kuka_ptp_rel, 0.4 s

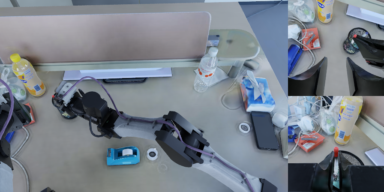R joints 61 158 125 38 -2 -10, 365 344 120, 46 88 10, 87 -47 17, 7. L joints 32 45 40 -22 20 0, 265 405 208, 90 15 -41, 23 -96 15, 36. Camera -78 43 762, 56 -2 -82, -4 -100 0

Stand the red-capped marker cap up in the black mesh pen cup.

R: PTP_REL {A1 -0.05, A2 -0.04, A3 -0.06, A4 0.05, A5 -0.04, A6 0.01}
R: GRIP(0.0)
L: GRIP(35.6)
